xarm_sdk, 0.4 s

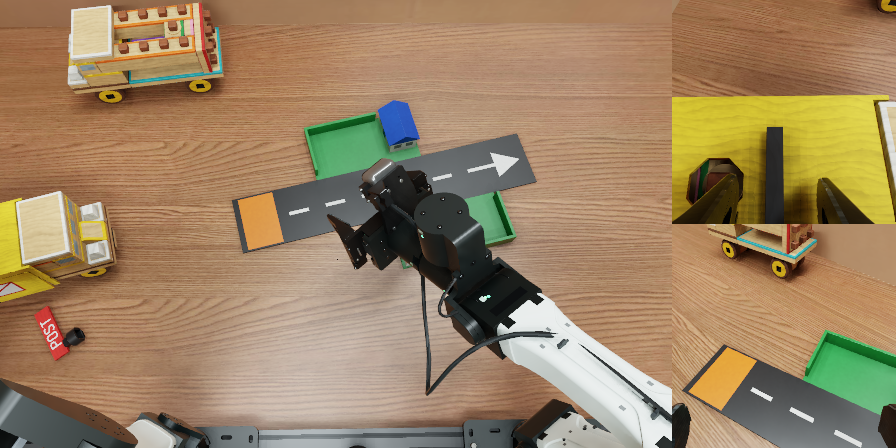R 320 -2 192, 69 59 -43, 65 -76 0, 93. L 269 531 177, 70 17 -69, 24 -97 -1, 40. Camera 31 40 899, 34 -1 -94, -2 -100 0
right.set_servo_cartesian([319.8, -2.3, 192.3, 179.9, -64.7, 40.6])
right.set_gripper_position(846)
left.set_servo_cartesian([269.2, 531.1, 176.6, -179.5, -46.2, 13.3])
left.set_gripper_position(362)

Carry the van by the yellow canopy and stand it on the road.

right.set_servo_cartesian([319.8, -2.3, 192.3, 180.0, -64.6, 40.5])
right.set_gripper_position(849)
left.set_servo_cartesian([272.8, 532.4, 167.2, -180.3, -45.0, 15.2])
left.set_gripper_position(359)
